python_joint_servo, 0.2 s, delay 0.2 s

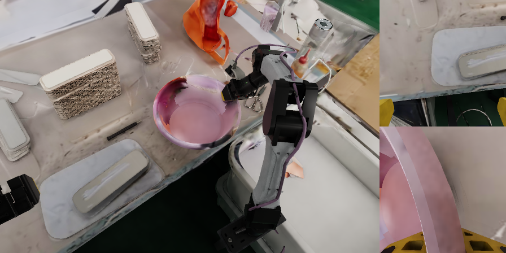R joints -34 125 101 -63 -34 -26, 411 -387 86, 34 45 -83, -2 -87 -49, 18. L joints 13 77 97 -83 6 10, 274 278 312, 47 0 -88, 3 -100 1, 94. Camera 9 22 811, 42 -27 -86, -48 -88 4
right.servo_j([-0.585, 2.184, 1.763, -1.102, -0.598, -0.458])
right.gripper.move(0.018)
left.servo_j([0.225, 1.342, 1.694, -1.448, 0.099, 0.176])
left.gripper.move(0.094)

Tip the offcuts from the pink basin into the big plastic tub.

right.servo_j([-0.579, 2.189, 1.761, -1.107, -0.583, -0.466])
right.gripper.move(0.047)
